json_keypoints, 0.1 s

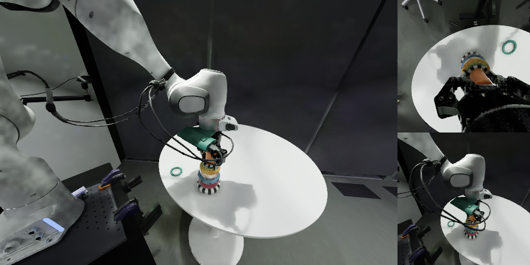R 493 -239 130, 0 0 -100, 1 100 0, 64. Camera 191 -503 488, 59 65 -47, 74 -67 0
{"arm": {"points": [493.1, -239.6, 249.9, 492.2, -281.3, 129.7, 493.3, -197.0, 130.1]}}

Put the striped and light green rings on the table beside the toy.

{"arm": {"points": [493.5, -239.8, 250.6, 492.9, -261.3, 130.6, 493.5, -217.8, 130.7]}}
